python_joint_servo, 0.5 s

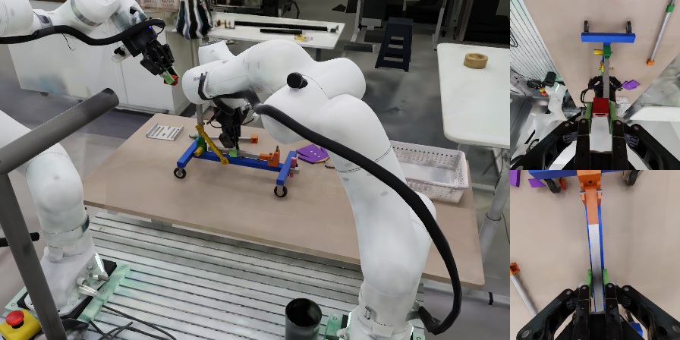R joints 79 32 -34 -88 10 107 136, 421 85 89, 0 -18 -98, -100 1 0, 15. L joints -41 -36 31 -130 -16 107 -96, 402 269 318, 0 -56 -83, 100 0 0, 23. Camera -731 -326 829, 80 24 -55, 29 -96 0
right.servo_j([1.373, 0.552, -0.597, -1.535, 0.182, 1.866, 2.382])
right.gripper.move(0.015)
left.servo_j([-0.709, -0.631, 0.542, -2.271, -0.282, 1.864, -1.684])
left.gripper.move(0.023)

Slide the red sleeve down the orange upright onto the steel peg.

right.servo_j([1.372, 0.318, -0.598, -1.804, 0.283, 2.125, 2.282])
right.gripper.move(0.000)
left.gripper.move(0.000)
